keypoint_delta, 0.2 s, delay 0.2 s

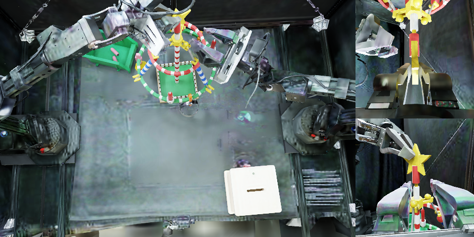R 70 642 342, -85 -34 40, 44 -4 90, 28. L -4 588 365, 73 49 48, -54 -1 84, 9. Camera 1052, 0 98 21, 100 0 0

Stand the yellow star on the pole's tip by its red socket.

R500500500498500496502500504 L500511500505500492495500508
